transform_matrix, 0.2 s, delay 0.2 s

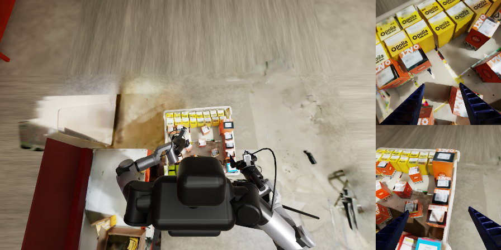R 244 -304 257, 78 24 -57, 28 -96 -3, 103. L 382 57 130, 54 -27 -79, -45 -90 0, 64. Camera 71 9 1450, 30 1 -95, 0 -100 -1
right matrix: 0.555 0.276 0.785 0.244 0.132 -0.961 0.244 -0.304 0.821 -0.032 -0.570 0.257; gripper: 0.103
left matrix: 0.710 -0.445 0.545 0.382 -0.357 -0.895 -0.267 0.057 0.607 -0.005 -0.795 0.130; gripper: 0.064

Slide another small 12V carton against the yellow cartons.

left matrix: 0.565 -0.677 0.471 0.311 -0.519 -0.736 -0.436 0.040 0.641 0.002 -0.767 0.120; gripper: 0.065
